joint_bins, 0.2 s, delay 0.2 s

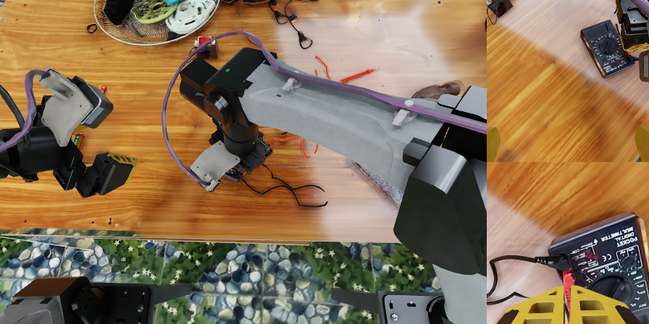R joints 51 131 110 -68 -4 -85, 270 49 57, -5 7 -100, 69 72 1, 0. L joints 3 58 51 -50 30 41, 251 241 195, 50 -47 -73, -72 -69 -5, 93. Camera 62 14 572, 38 5 -93, 3 -100 -4

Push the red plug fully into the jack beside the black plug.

128 130 127 129 129 127 0 128 128 128 128 128 128 255
